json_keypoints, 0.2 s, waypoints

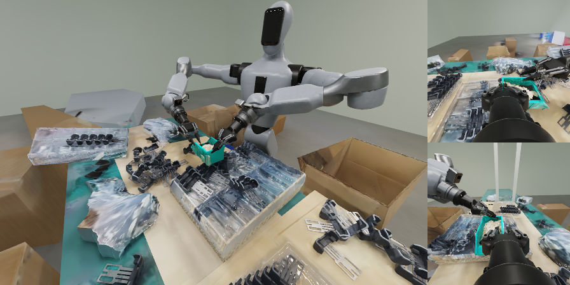R 526 -109 224, 32 85 -42, 94 -35 0, 28. L 531 -18 213, 77 -29 -56, -35 -94 0, 2. Camera 986 318 582, -70 -51 -50, -58 81 0
{"right": {"points": [487.4, -211.2, 274.5, 503.2, -100.9, 224.0, 548.2, -117.8, 223.9]}, "left": {"points": [437.7, 17.0, 280.6, 526.7, -28.3, 213.2, 534.5, -7.7, 213.1]}}

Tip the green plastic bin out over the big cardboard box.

{"right": {"points": [478.8, -235.1, 310.8, 496.4, -125.2, 259.8, 541.3, -142.8, 260.1]}, "left": {"points": [434.3, 39.3, 280.7, 523.5, -5.2, 213.1, 530.6, 13.4, 213.2]}}
